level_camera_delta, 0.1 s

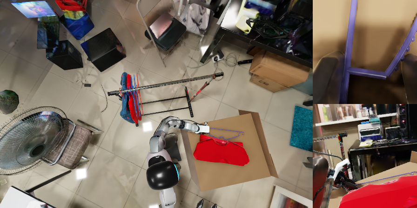R 314 993 -421, 40 -26 88, 92 14 -38, 72. L 386 1217 15, 77 63 -6, -8 0 -100, 42. Camera 1222, 0 98 18, 100 0 0

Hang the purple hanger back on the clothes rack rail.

R500500500500500500501 L496503521499497502458
